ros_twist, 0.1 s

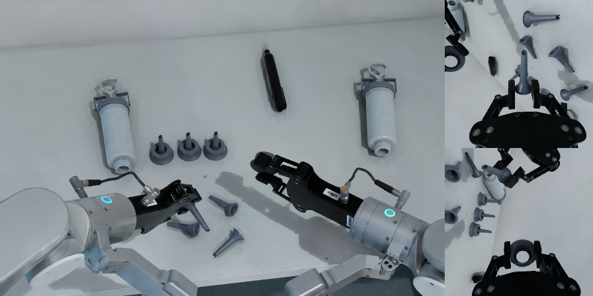R 565 -31 127, 62 78 -10, -4 15 99, 31. L 544 81 92, 52 -55 -65, -17 68 -71, 20. Camera 110 57 802, 59 -4 -81, -6 -100 0

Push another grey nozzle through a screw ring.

right_twist: {linear: {x: 0.003, y: 0.002, z: 0.081}, angular: {x: -0.76, y: -1.23, z: -0.10}}
right_gripper: {position: 0.020}
left_twist: {linear: {x: 0.013, y: -0.065, z: 0.044}, angular: {x: -1.42, y: 0.52, z: 0.78}}
left_gripper: {position: 0.000}
